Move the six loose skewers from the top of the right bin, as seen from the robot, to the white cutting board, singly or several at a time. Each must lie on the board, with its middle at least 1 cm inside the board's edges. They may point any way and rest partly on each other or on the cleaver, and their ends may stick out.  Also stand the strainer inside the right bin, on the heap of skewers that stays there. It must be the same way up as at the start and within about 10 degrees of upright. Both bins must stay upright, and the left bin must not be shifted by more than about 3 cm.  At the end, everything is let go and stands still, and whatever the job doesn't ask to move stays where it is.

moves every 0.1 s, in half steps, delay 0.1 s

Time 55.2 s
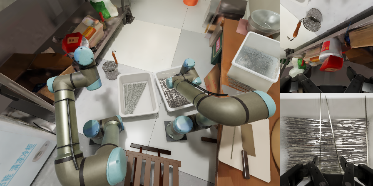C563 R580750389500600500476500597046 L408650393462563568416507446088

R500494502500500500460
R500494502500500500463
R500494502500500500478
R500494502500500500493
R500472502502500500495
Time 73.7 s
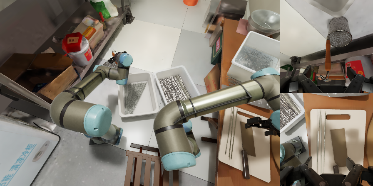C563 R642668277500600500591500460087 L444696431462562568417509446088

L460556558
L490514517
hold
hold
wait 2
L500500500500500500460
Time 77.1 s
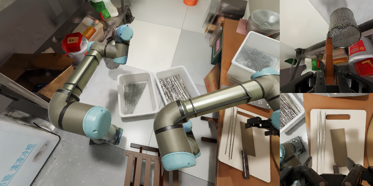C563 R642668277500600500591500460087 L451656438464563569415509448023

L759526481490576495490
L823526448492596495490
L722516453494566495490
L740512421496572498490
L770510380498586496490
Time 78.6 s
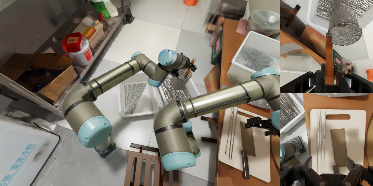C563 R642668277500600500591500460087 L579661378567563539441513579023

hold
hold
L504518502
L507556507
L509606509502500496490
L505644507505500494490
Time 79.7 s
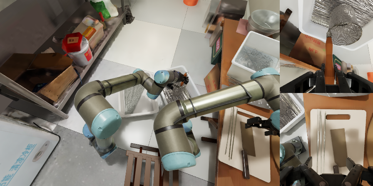C563 R642668277500600500591500460087 L579695377569559541441513579023

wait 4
L500502500
L500504500
L500506500
L500506500
L500506500
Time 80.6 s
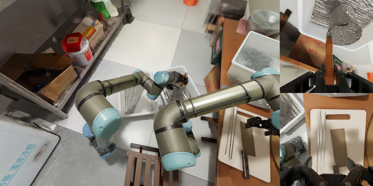C563 R642668277500600500591500460087 L579695378569559541441514579023

L500506500
L498508500
L498508498
L498508500
L500506500
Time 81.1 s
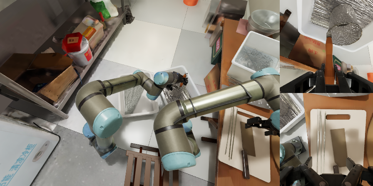C563 R642668277500600500591500460087 L579697378569559542441514579023

L500506500
L500506498
L500508498
L500508498
L500508500
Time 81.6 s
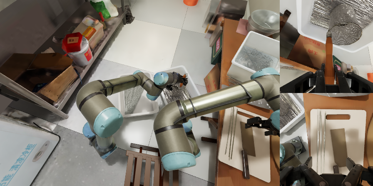C563 R642668277500600500591500460087 L579698378569559542441514579023

L500506500
L500504498
L500504498
L500506498
L500508498
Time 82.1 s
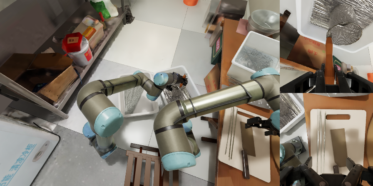C563 R642668277500600500591500460087 L579698378569559542441514579023

L500500500
hold
L500498500
L500496500
L500494500
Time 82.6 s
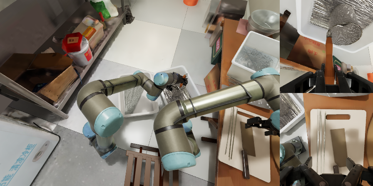C563 R642668277500600500591500460087 L579698378569559541441514579023

L500494500
L500494500
L500494500
L500494500
L500496500502500498540
L500498500502500498540
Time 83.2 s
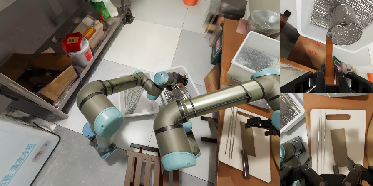C563 R642668277500600500591500460087 L579698378569559541441514579023

L500500500500500498540
L500504500498500502540
L489492493500500502540
L479476490500500500531
L456454475500500498519
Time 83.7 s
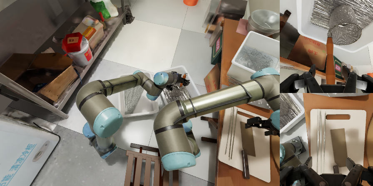C563 R642668277500600500591500460087 L578696377569559542441513579081

L445442468500500500507
L432428459
L432424459
L434428461
L439434465
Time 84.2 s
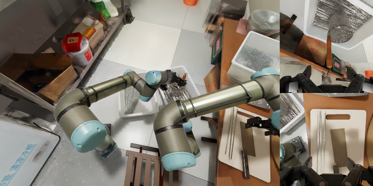C563 R642668277500600500591500460087 L565682369569559542441513579088

L464462480
L485484492
hold
hold
hold
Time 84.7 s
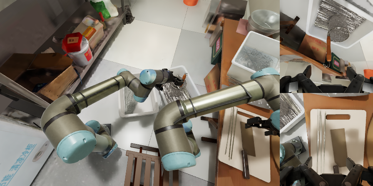C563 R642668277500600500591500460087 L559675366569559542441513579088

hold
hold
hold
hold
hold
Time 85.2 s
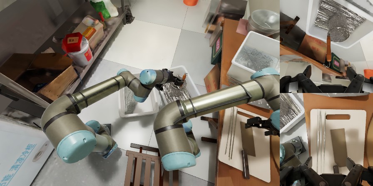C563 R642668277500600500591500460087 L559676366569559542441513580088

hold
hold
hold
hold
hold
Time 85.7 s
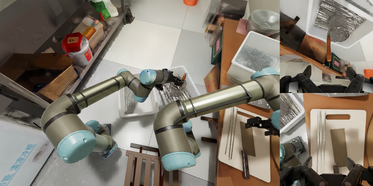C563 R642668277500600500591500460087 L559676366569559542441513579088

done
